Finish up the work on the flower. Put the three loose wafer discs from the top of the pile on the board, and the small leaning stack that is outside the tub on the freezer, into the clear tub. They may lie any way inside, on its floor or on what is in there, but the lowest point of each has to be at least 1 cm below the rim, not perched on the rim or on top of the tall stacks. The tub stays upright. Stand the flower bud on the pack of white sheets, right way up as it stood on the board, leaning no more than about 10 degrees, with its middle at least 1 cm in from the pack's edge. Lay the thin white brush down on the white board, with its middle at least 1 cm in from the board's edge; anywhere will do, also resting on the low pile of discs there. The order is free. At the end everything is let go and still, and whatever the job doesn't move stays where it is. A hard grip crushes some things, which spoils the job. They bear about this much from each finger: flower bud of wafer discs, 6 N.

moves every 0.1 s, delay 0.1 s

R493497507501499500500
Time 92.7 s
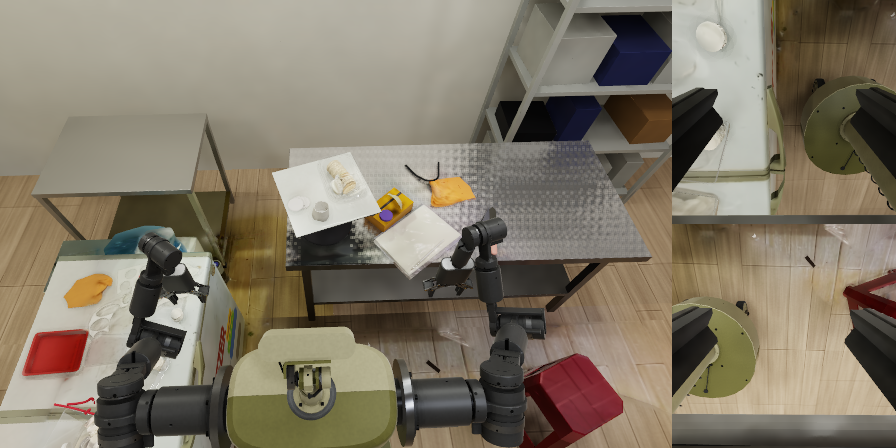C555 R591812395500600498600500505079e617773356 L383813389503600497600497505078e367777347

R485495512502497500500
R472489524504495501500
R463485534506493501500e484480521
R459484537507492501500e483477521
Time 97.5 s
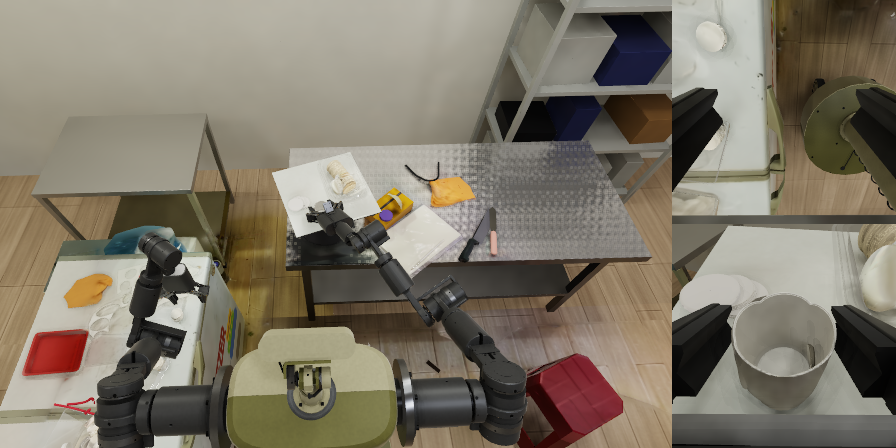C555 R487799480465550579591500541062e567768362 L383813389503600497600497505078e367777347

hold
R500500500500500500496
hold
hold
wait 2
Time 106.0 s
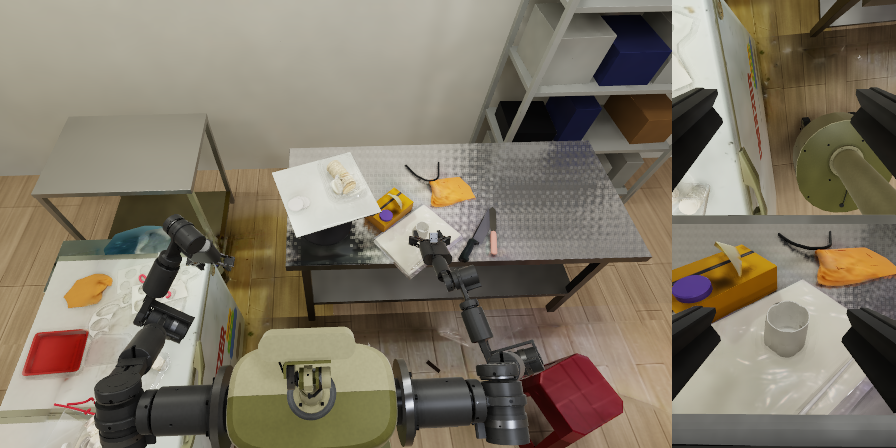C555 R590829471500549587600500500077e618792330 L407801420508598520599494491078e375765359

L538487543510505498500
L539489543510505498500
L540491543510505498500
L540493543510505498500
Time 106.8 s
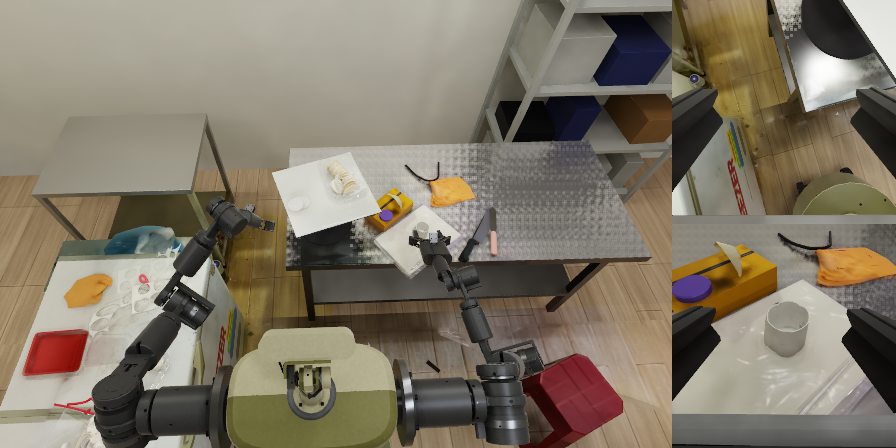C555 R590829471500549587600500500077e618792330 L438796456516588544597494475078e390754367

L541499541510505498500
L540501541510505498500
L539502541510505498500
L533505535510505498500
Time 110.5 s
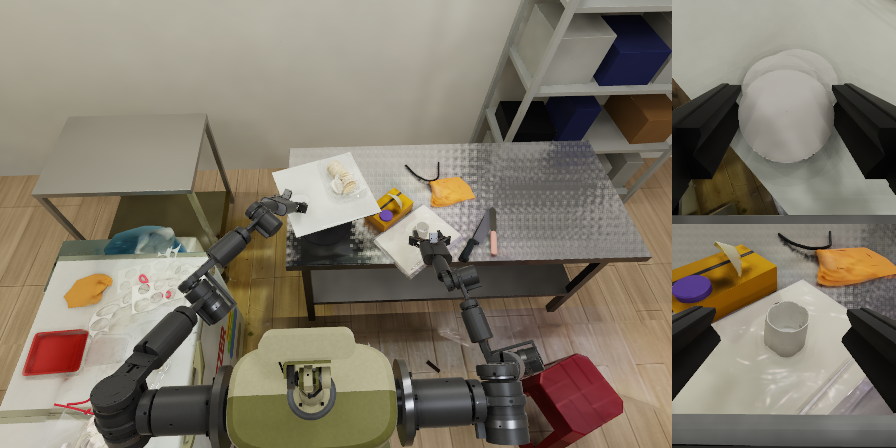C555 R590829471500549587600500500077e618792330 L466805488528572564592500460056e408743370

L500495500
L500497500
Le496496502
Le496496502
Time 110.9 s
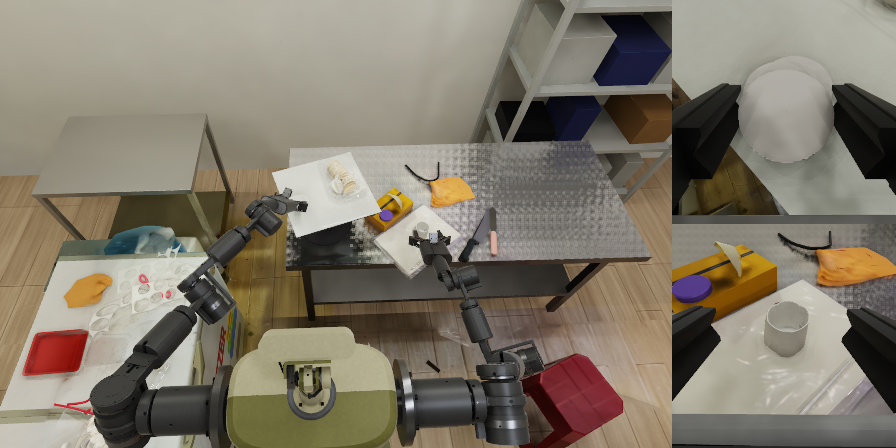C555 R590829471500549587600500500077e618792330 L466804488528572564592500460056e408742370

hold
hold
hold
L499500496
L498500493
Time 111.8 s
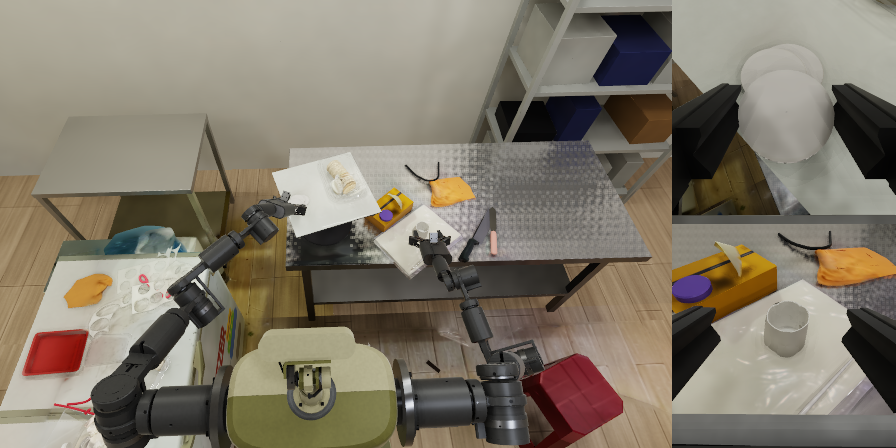C555 R590829471500549587600500500077e618792330 L465802482528571564592500460056e399749369

L494505488
L495507492e495515495
L495507495e498513495
L497508498
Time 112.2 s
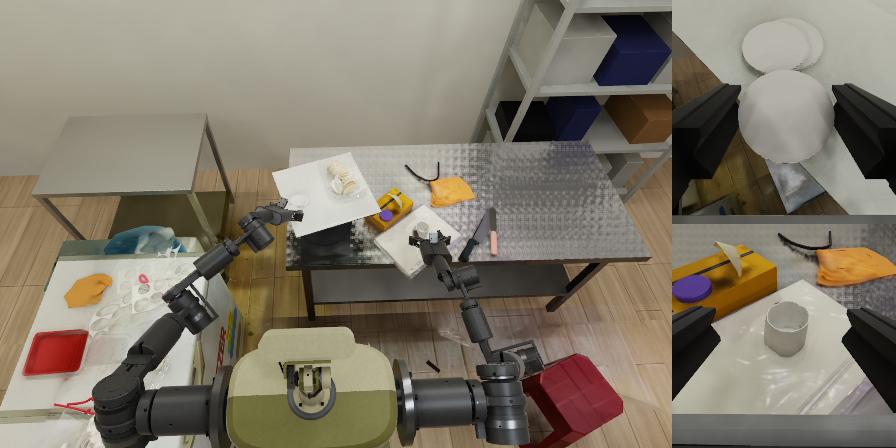C555 R590829471500549587600500500077e618792330 L462804477528571564592500460056e395755368

L499506499
L500504499
L500502500500501500514
L500501500500501500510
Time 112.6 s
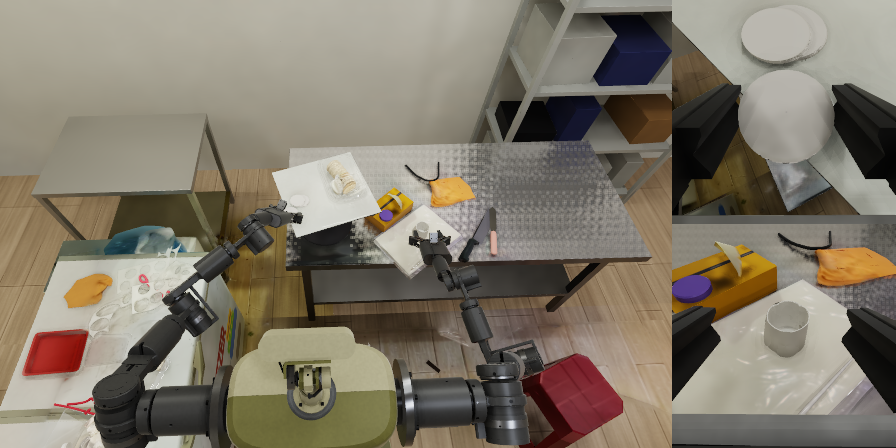C555 R590829471500549587600500500077e618792330 L462806477528571564592500460057e394757367

L500501500500500500508
hold
hold
hold
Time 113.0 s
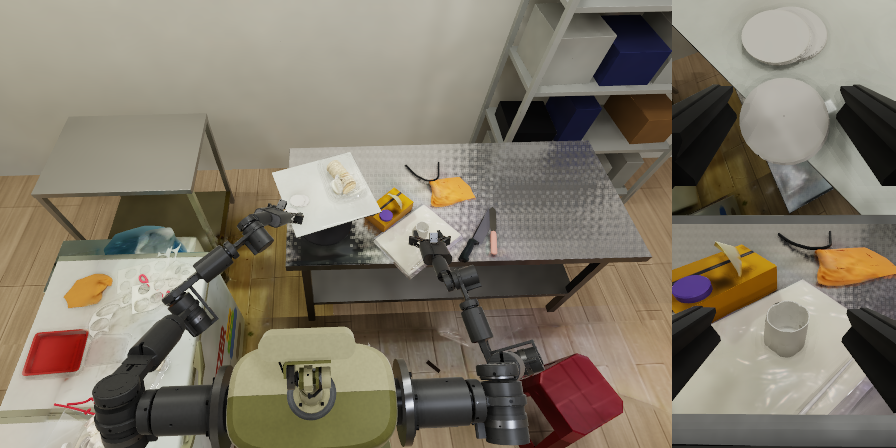C555 R590829471500549587600500500077e618792330 L462806477528571564591500459064e394757367

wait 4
L499495498
L498491497
L496486496502501501500
L494483493504503503500
L492489493513508508500
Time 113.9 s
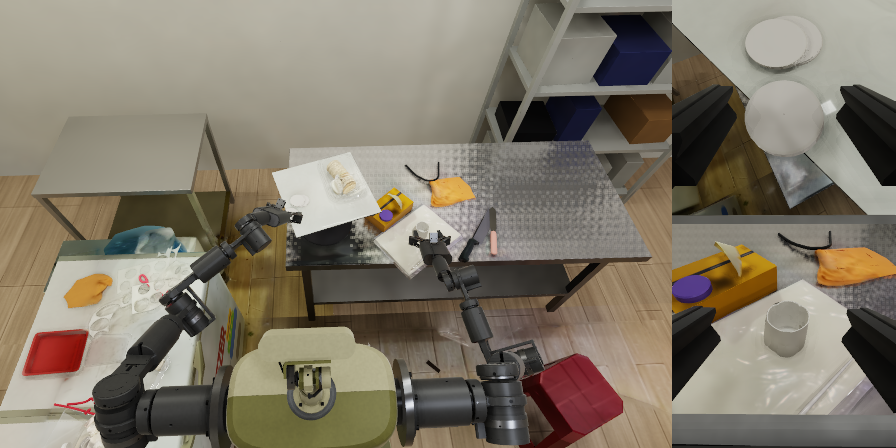C555 R590829471500549587600500500077e618792330 L461801475529570565591502458064e391758366

L490495493521513512500e473536480
L489498492522515513500e473540475
L487502492521513512500
L487501493521513512500
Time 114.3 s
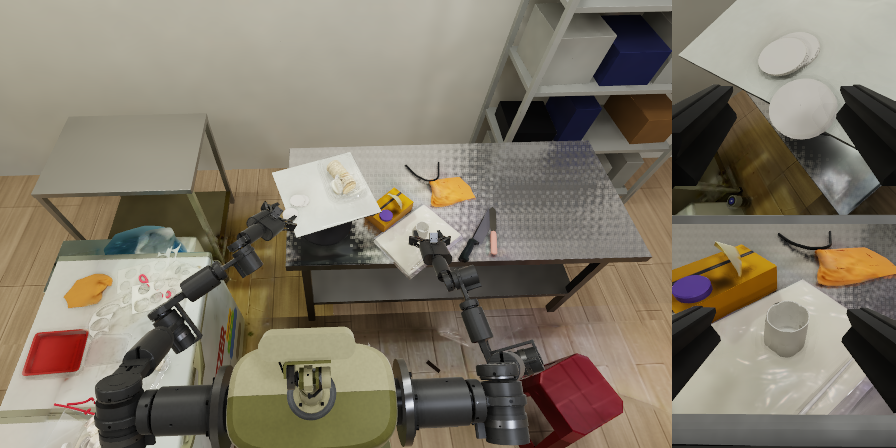C555 R590829471500549587600500500077e618792330 L457798472530555578579531447064e380770358

L488501492522514513500
L490502492523515513500e477528468
L491501493523515514500e481527467
L491503494520512512460
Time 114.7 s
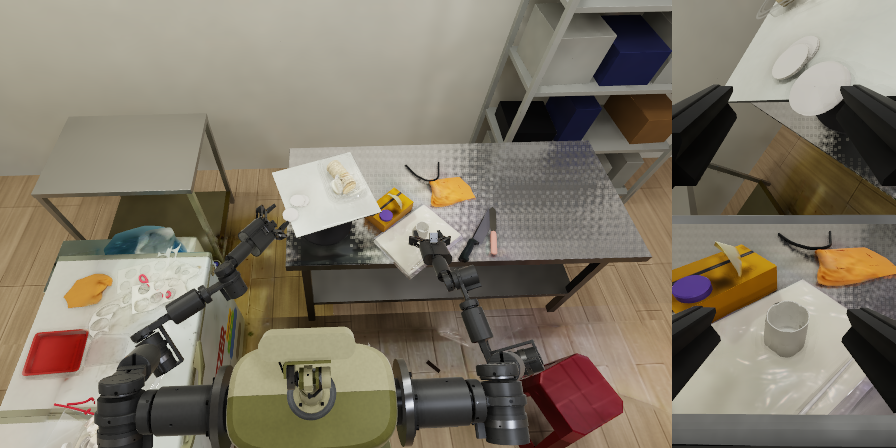C555 R590829471500549587600500500077e618792330 L453798469539534585556564448064e369780346

L494505494518511511460
L496503496519513511464
L497504496519514511483
L498505496520514512500
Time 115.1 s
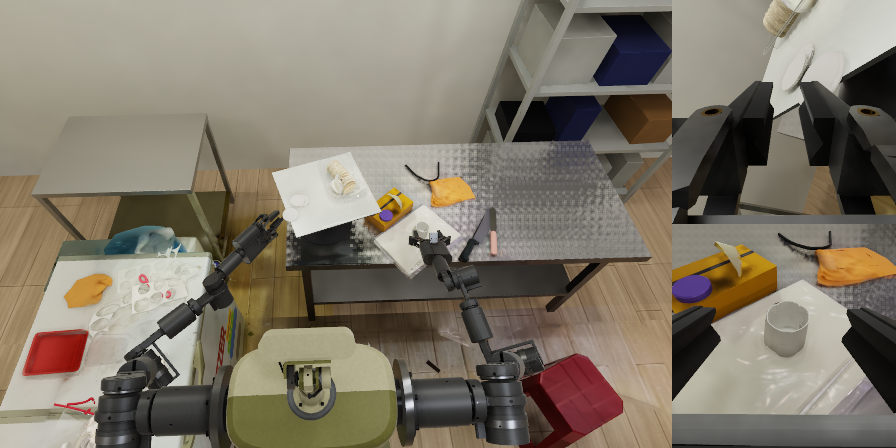C555 R590829471500549587600500500077e618792330 L450799467551517584534586462016e366787336

L498508498521513512500
L503509497522514512500
L501511499521514511500
L502510500514511508500
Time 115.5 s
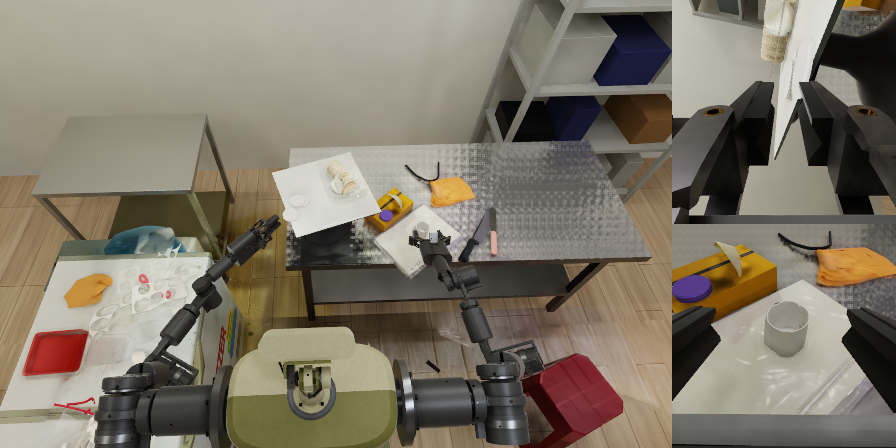C555 R590829471500549587600500500077e618792330 L449804466566504575507599488016e374793332

L502505501510507505500
L501502501505503502500
L501498501
hold
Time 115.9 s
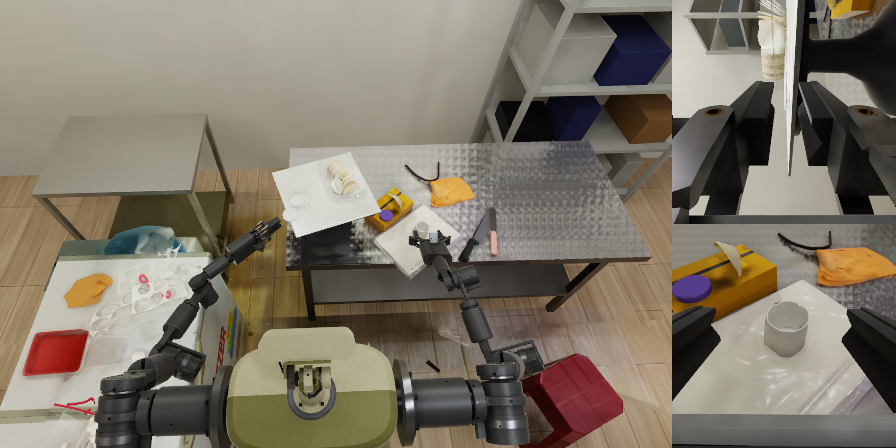C555 R590829471500549587600500500077e618792330 L450806466572500569499600500016e378790337

hold
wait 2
L502501502
L505502504
L508502508500501500500
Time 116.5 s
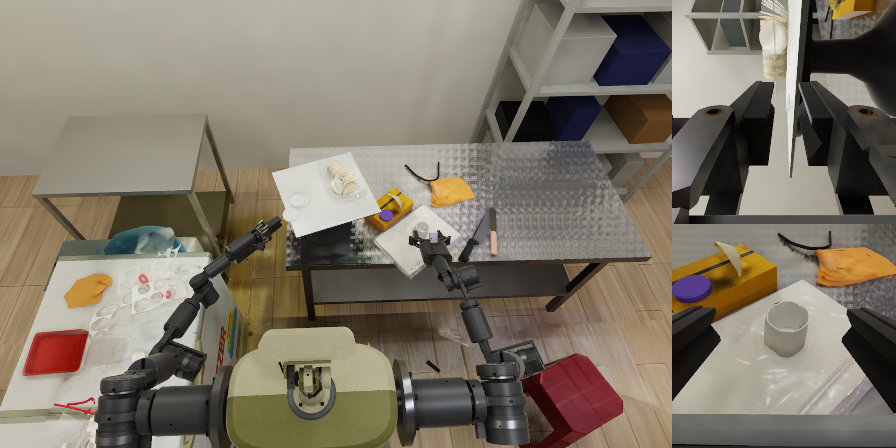C555 R590829471500549587600500500077e618792330 L451806467572500569500600500016e379789339

L510502510
L510501509
L509499508
L507499506
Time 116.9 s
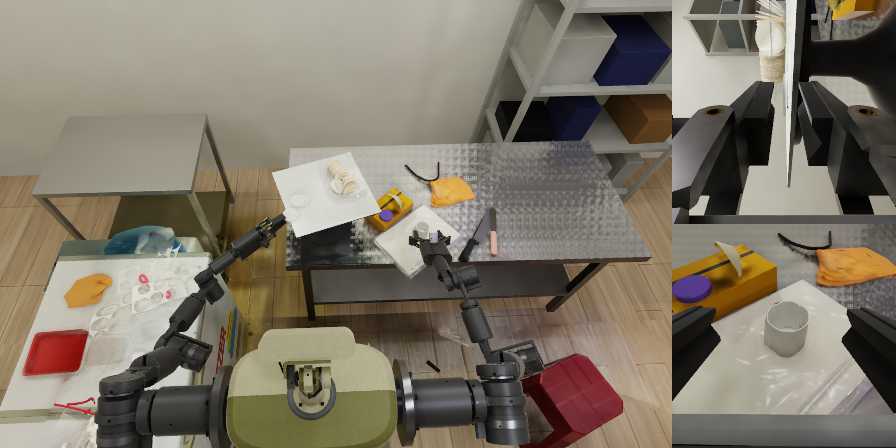C555 R590829471500549587600500500077e618792330 L455807470573500569500600500016e383786343

L505499504
L502500502500501500489
L500499501500501500489
L500499500500500500493
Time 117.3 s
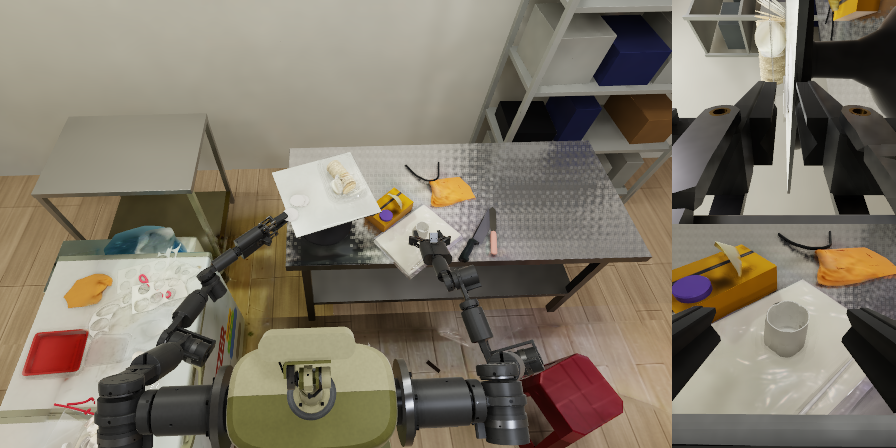C555 R590829471500549587600500500077e618792330 L456807472573500568500600500009e385784346

hold
hold
hold
L500500501500500500506
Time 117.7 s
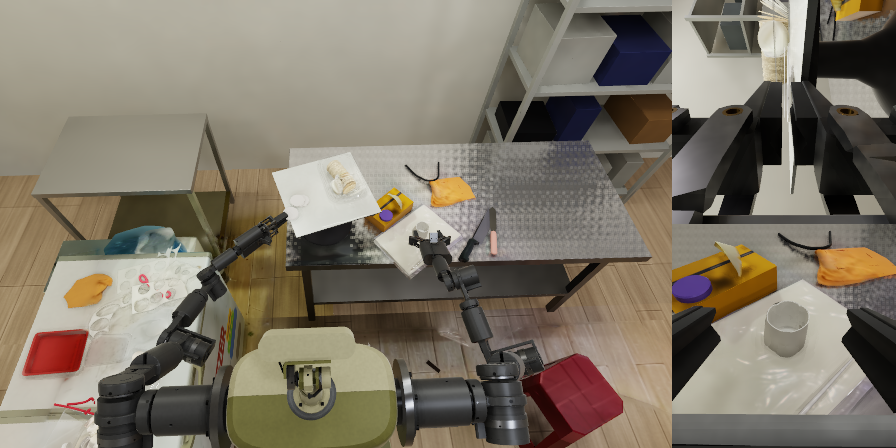C555 R590829471500549587600500500077e618792330 L456806472573499568500600501005e385784346

hold
hold
hold
hold
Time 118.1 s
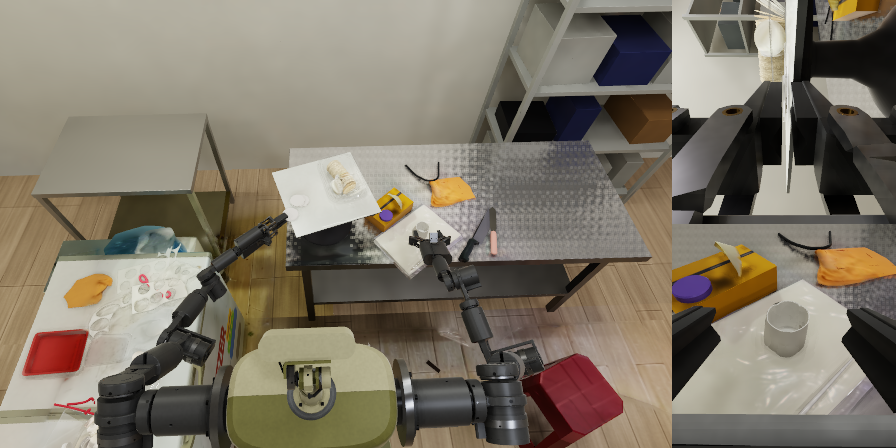C555 R590829471500549587600500500077e618792330 L456807472573500568500600500005e385784346

hold
L498498499
L497495498
L497493496
L495490495
L495492496
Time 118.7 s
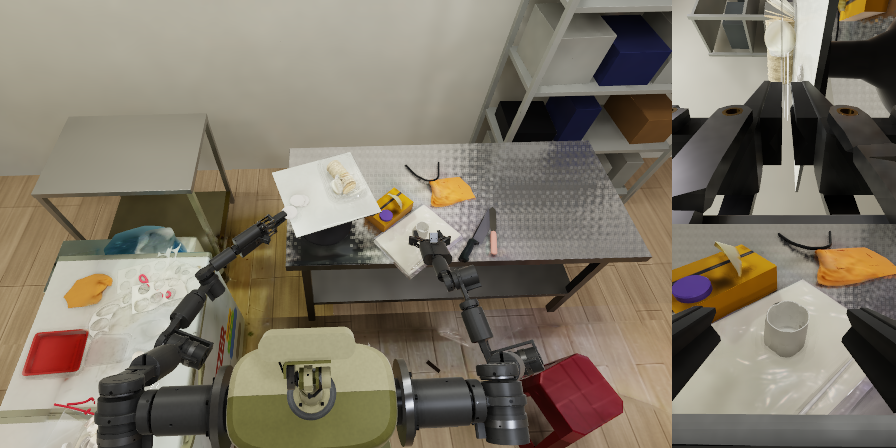C555 R590829471500549587600500500077e618792330 L455802471573499568501600500005e383785345

L497495497
L499498499
hold
hold
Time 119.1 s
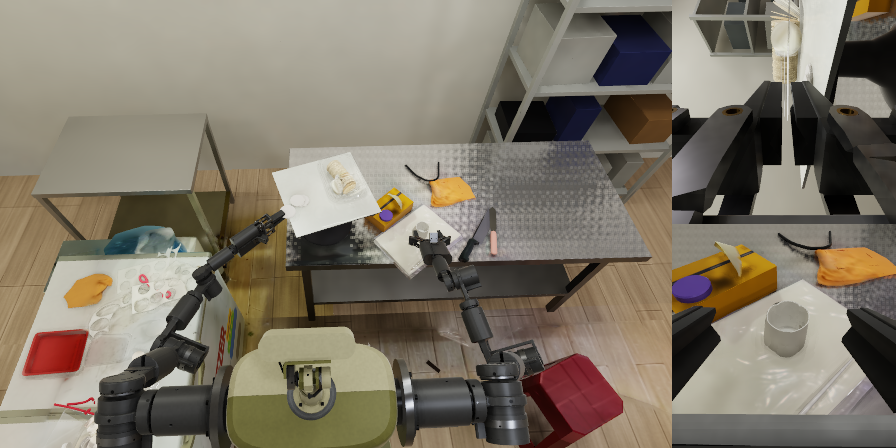C555 R590829471500549587600500500077e618792330 L454800470573499568501600500005e380786343

hold
L492501493499502503500
L485500487498505505500
L472501476497508509500
L461503467495511512500
